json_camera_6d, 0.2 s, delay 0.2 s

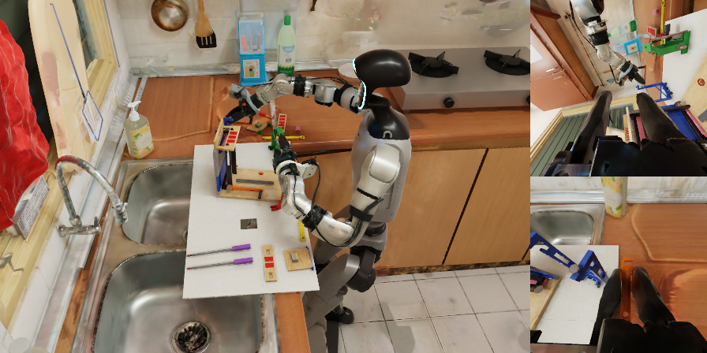R -119 -189 1521, -80 51 32, -5 -59 80, 12. L 43 -87 1285, -18 -65 74, -28 75 60, 34. Camera 919, 0 -77 -64
{"right": {"position": [-0.119, -0.189, 1.521], "rotation": [-0.603, -0.623, -0.499, -0.053, -0.593, 0.804], "gripper": 0.012}, "left": {"position": [0.043, -0.087, 1.285], "rotation": [0.944, 0.101, 0.316, -0.280, 0.753, 0.596], "gripper": 0.034}}

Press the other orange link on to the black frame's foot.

{"right": {"position": [-0.126, -0.212, 1.495], "rotation": [-0.515, -0.684, -0.516, -0.077, -0.563, 0.823], "gripper": 0.000}, "left": {"position": [0.043, -0.087, 1.285], "rotation": [0.943, 0.101, 0.316, -0.280, 0.752, 0.596], "gripper": 0.035}}
